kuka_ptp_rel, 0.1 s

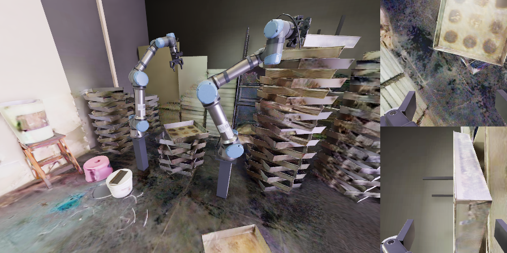R joints -162 -62 -87 -26 128 92, 134 -785 1306, 83 -55 6, 6 -2 -100, 88. L joints -116 -97 -35 -125 89 94, 358 145 1099, 21 -12 -97, -83 50 -24, 87. Camera -984 -559 1108, 85 36 -39, 39 -92 0

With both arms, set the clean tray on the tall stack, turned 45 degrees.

R: PTP_REL {A1 -0.05, A2 0.00, A3 0.02, A4 0.00, A5 0.05, A6 0.00}
R: GRIP(87.3)
L: GRIP(87.5)
